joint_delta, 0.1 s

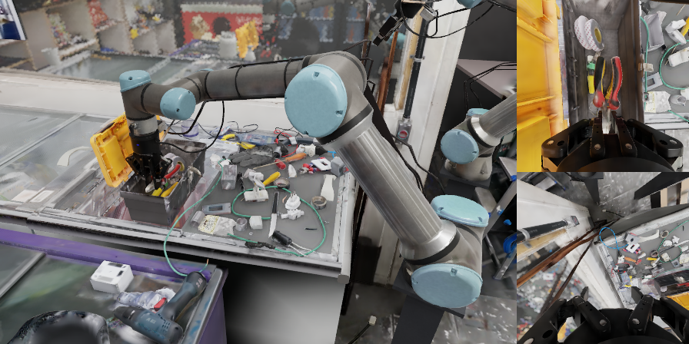R joints 76 -125 111 -105 -83 -11, 379 -231 418, 50 0 -87, 2 100 1, 88. L joints 94 -47 60 -103 -89 -103, 758 503 112, -1 1 -100, -95 -31 0, 22. Camera 26 1079 708, 46 -71 -53, -84 -54 0

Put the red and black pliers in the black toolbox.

L500508517475499501479
